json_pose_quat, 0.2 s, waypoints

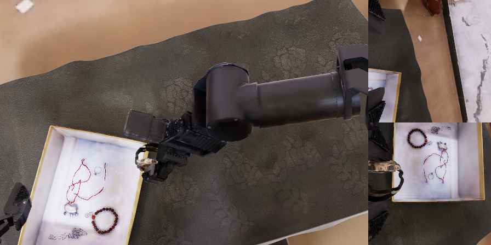R 368 39 150, 12 45 -88, 90 -43 -9, 65. L 376 334 297, 79 -21 -58, -28 -96 -4, 82. Camera 163 13 1165, 25 -7 -97, -28 -96 0
{"right": {"position": [0.368, 0.039, 0.150], "rotation": [0.165, -0.826, -0.510, -0.175], "gripper": 0.065}, "left": {"position": [0.376, 0.334, 0.297], "rotation": [0.049, 0.879, -0.134, 0.455], "gripper": 0.082}}

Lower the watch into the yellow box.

{"right": {"position": [0.353, 0.096, 0.150], "rotation": [0.167, -0.826, -0.510, -0.174], "gripper": 0.040}}
